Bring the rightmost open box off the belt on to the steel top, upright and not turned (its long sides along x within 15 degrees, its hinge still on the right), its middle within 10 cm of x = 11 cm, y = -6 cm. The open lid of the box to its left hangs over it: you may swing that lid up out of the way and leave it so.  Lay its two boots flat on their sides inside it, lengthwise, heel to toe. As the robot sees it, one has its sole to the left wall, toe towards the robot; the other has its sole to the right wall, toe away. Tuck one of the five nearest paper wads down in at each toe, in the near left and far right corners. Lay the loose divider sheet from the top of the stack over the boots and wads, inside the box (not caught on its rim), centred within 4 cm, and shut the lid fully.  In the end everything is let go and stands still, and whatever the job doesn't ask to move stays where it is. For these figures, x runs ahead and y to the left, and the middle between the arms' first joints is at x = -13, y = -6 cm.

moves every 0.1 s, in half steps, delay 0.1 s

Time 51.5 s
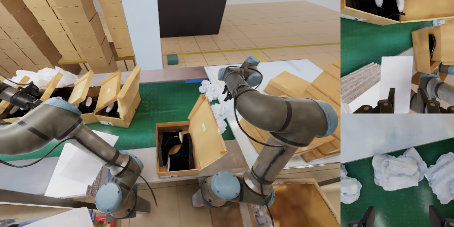C552 R599687426476597498490496401081 L336648359575564487564424489035

R530510498
R514504499
hold
hold
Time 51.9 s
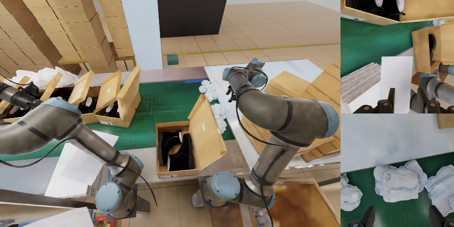C552 R605689426476597498493496400081 L336648359575564487564424489035

R494522500
R490542499
R480578499
R474598497
R470608496
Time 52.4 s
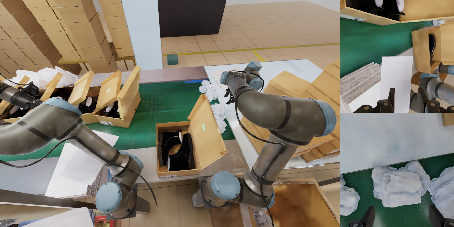C552 R603697426476597498493497400081 L336648359575564487564424489035

R472600497
R478584499
R480572497
R488540499498500502460
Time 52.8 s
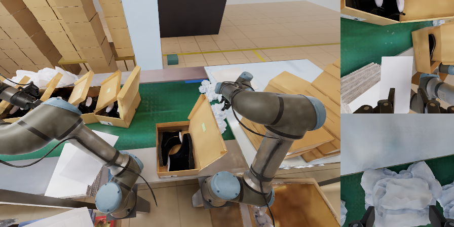C552 R599714425476597498493497400081 L336648359575564487564424489035

R492518498498500502460
R498502500500500500460
R500502500500500500460
R500500500500500500460
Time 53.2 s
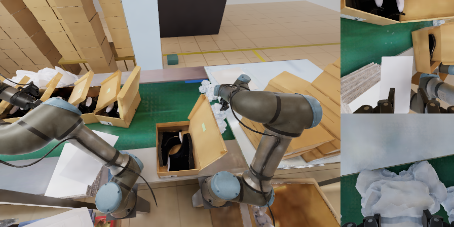C552 R598718425476597498493496400056 L336648359575564487564424489035

R498498500500500500460
R500502500500500500460
hold
hold
